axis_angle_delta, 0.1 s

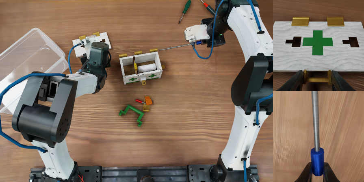R 490 -242 79, 15 8 -98, 97 17 17, 13. L 470 194 26, 75 24 -62, 28 -96 -3, 33. Camera 62 27 786, 31 0 -95, -2 -100 0

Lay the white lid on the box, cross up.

right position: 0.0 0.0 0.0; rotation: 0.68 -0.73 0.08 0.1; gripper: 0.6
left position: -1.0 -2.5 6.5; rotation: -0.12 -0.95 -0.29 3.3; gripper: 0.0
